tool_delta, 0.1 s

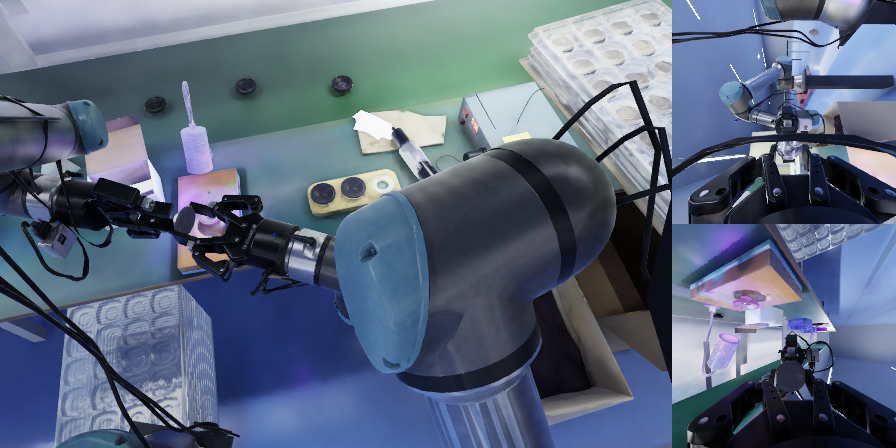R -246 580 345, -95 0 31, -31 -1 -95, 49. L -277 580 354, 98 0 -20, 0 100 0, 45. Camera 751, -3 86 50, 100 4 0

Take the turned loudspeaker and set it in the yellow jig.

R498500490500503500460 L499497490500500500501
